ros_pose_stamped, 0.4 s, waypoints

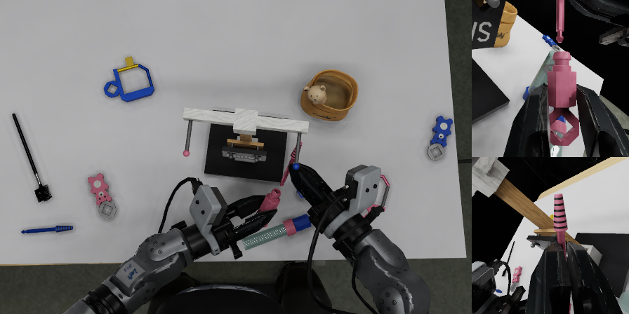R 251 -88 158, 77 60 -21, 35 -68 -65, 5. L 206 -46 96, 44 -89 -11, -77 -43 48, 22. Camera 109 0 1028, 18 0 -98, -1 -100 0
right_pose: {position: {x: 0.2515, y: -0.0884, z: 0.1575}, orientation: {x: -0.776, y: 0.026, z: -0.485, w: 0.401}}
right_gripper: {position: 0.0046}
left_pose: {position: {x: 0.2056, y: -0.0460, z: 0.0959}, orientation: {x: 0.711, y: -0.227, z: 0.460, w: 0.482}}
left_gripper: {position: 0.0216}

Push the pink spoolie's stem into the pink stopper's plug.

right_pose: {position: {x: 0.2491, y: -0.0878, z: 0.1576}, orientation: {x: -0.774, y: 0.039, z: -0.484, w: 0.407}}
right_gripper: {position: 0.0000}
left_pose: {position: {x: 0.2054, y: -0.0462, z: 0.0960}, orientation: {x: 0.711, y: -0.227, z: 0.459, w: 0.482}}
left_gripper: {position: 0.0000}
